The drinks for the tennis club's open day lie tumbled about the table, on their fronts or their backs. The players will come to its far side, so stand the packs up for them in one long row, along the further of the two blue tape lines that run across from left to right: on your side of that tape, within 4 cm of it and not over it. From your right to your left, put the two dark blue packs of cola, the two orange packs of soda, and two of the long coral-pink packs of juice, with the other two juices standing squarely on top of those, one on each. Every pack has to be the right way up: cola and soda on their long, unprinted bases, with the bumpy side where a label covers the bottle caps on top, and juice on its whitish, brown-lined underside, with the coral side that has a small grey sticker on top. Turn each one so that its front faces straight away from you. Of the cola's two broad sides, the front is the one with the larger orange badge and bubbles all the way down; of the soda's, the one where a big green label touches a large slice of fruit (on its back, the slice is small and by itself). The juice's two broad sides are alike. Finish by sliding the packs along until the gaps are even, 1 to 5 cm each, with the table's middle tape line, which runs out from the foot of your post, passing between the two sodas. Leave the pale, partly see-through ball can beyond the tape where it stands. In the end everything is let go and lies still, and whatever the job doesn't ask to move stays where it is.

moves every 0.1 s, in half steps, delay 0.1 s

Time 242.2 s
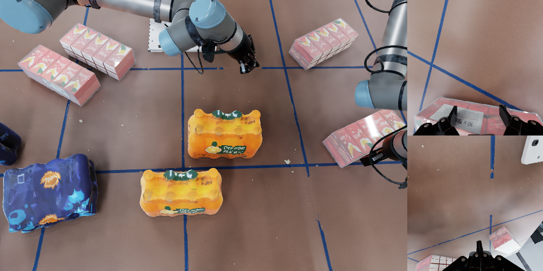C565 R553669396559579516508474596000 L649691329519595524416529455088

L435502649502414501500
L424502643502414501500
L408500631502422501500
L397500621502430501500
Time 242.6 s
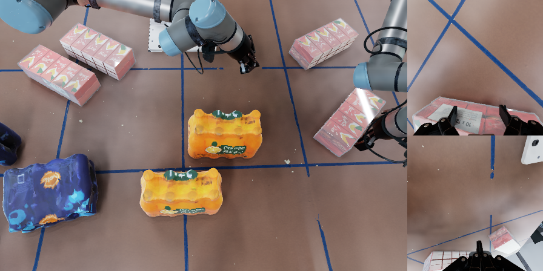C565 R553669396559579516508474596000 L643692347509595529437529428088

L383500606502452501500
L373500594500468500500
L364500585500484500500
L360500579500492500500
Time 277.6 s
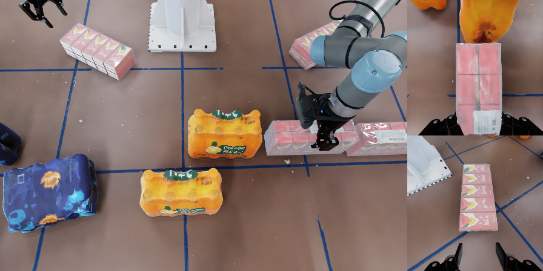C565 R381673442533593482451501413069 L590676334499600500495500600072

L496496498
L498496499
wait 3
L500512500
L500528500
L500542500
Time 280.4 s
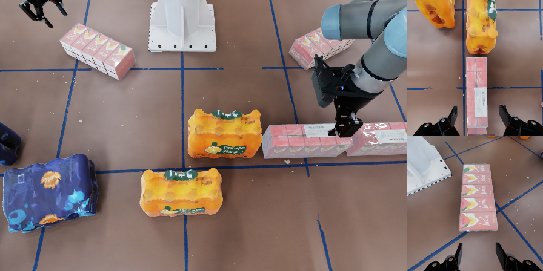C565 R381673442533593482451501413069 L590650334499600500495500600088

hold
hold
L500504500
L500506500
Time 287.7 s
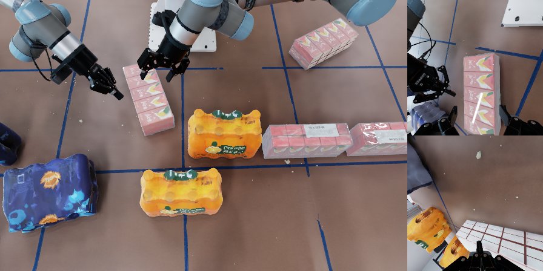C565 R444677366563567461502549587000 L469668376451585481579553530088

R499584502 L501586503
R514552507 L485554495
R530530512 L469530490
R532514513 L466514488
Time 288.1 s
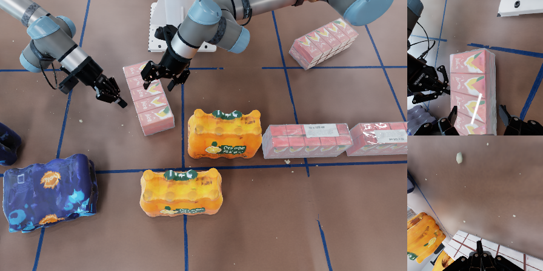C565 R444690366563567462501549587000 L469682377451585481579553530088

R530508512 L466506488
R521504508 L474498490501500498500
R512504503 L479492492502500496500
R504504502502500496500 L482486491504500491500
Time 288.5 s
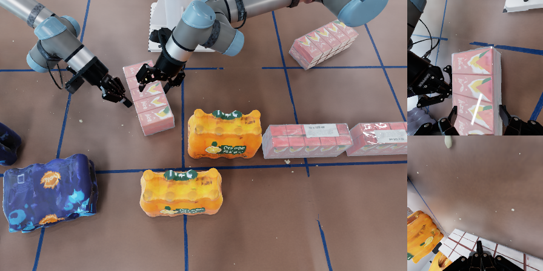C565 R448691368564567462501549587000 L465683375451585481579553530088

L485480490506500487500
R496504498503500493500 L481474489506500483500
R493504497503500493500 L477466487507500481500
R491504496504500491500 L469462485509500478500
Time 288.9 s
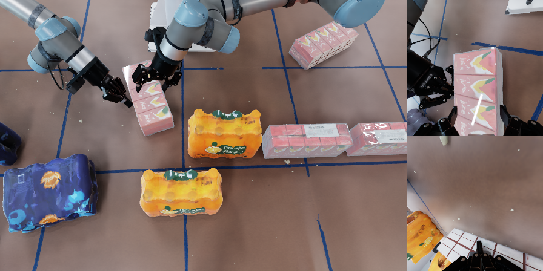C565 R449692368564566462502548588000 L463682375456588483582547532088

R491504496505500489500 L464458483509500476500
R491504496505500489500 L460456481510500474500
R491504496503500488500 L459458480510500474500
R491504496503500488500 L455460478511500472500
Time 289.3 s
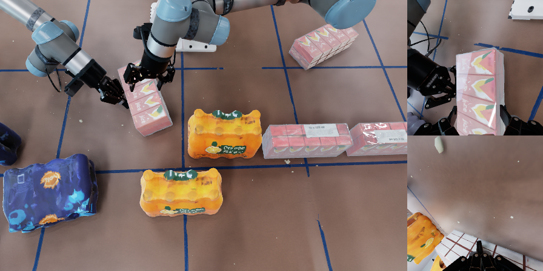C565 R447693367567565463504547588000 L459679373465593487587537533088

R493504497504500487500 L452462479511500472500
R489502495504500487500 L450466478510500474500
R487500494504500487500 L452470479510500474500
R480498490504500491500 L454474480509500476500
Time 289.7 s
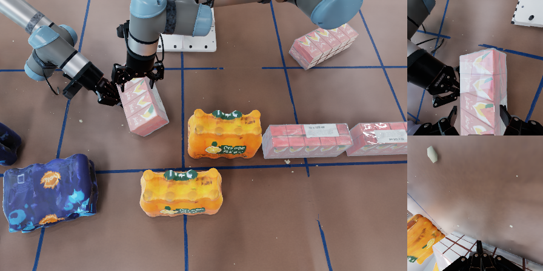C565 R445694367569562464506545589000 L454675371476597491590525535088

R475496488503500493500 L457478479509500478500
R461496484 L457482479509500478500
R450496478 L455482478509500478500
R419482483 L450486478509500476500
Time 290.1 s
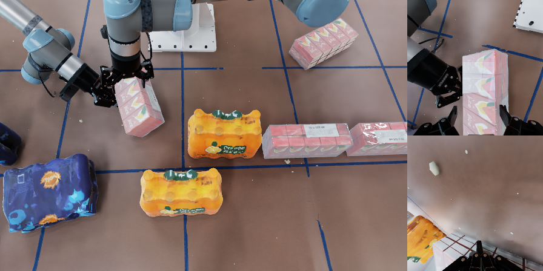C565 R443694365571561465507544590000 L449673369486599495592515536088

R392468488 L450490476511498472500
R369456495 L443490475509498478500
R358444500 L440488473506500483500
R365440508 L434488471503500490500
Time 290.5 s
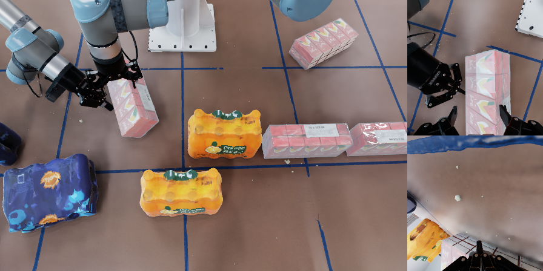C565 R432691364572560465507543590000 L443671367497600499593504536088

R376440514 L429490468
R401446517 L423494465
R423452516 L420500464
R434442513500500500517 L438470472
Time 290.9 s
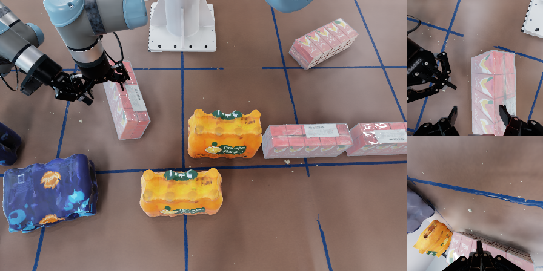C565 R417684365572560465507543590000 L434671364500600500593500536088

R437430505500500500517 L459440480
R424394501500500500540 L496422494
R408364498500500500540 L531412504
R398346495500500500540 L557426512500502500500
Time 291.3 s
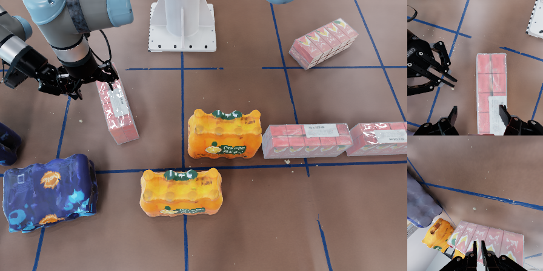C565 R409676366572560465507543590015 L429666362500600500593500536088

R393334497500500500540 L578450518
R406356497500500500540 L566470514
R422378500500500500540 L548484510
R446418501500500500536 L529492505
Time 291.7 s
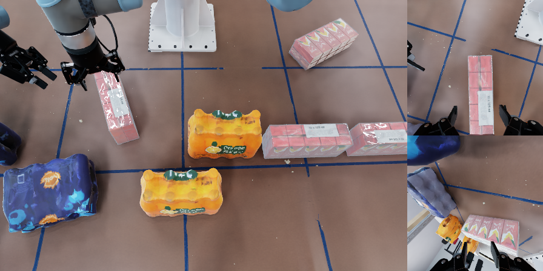C565 R397657366572560465507544590053 L436658364500600500594500535088

R466448501500500500531 L515496501
R480472499500502500519 L508498497
R489486499500502500508
R494494499 L497502496
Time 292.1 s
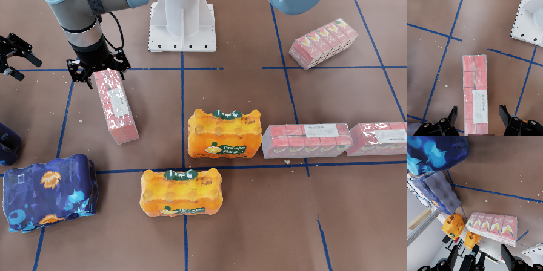C565 R392650366572560465507544590086 L439657364500600500594500535088

R496496500 L495502497
L494502499
L494500499
L494498499
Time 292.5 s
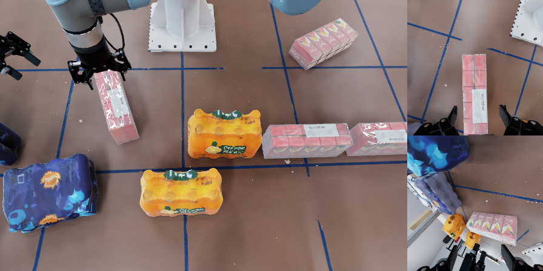C565 R392649366572560465507544590087 L439658364500600500594500535088

L496498500
hold
hold
hold
